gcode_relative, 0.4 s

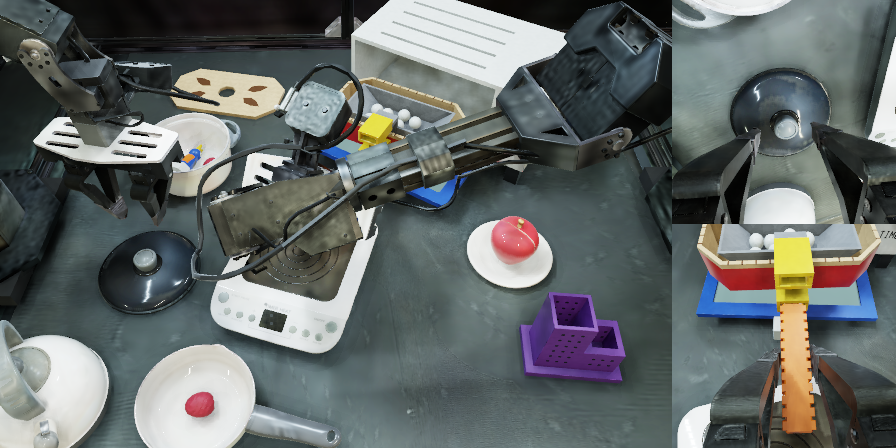R 26 2 80, 73 -44 -52, -51 -86 1, 21. L -14 239 77, -2 -9 -100, -28 -96 9, 38. Camera -425 2 559, 63 2 -77, 1 -100 -2

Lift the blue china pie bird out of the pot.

T1 G91 G1 X-34.3 Y2.0 Z-0.4 A0.2 B-0.1 C9.2 S0.0
T2 G91 G1 X57.2 Y-10.5 Z12.2 A2.1 B-2.7 C-0.8 S29.4
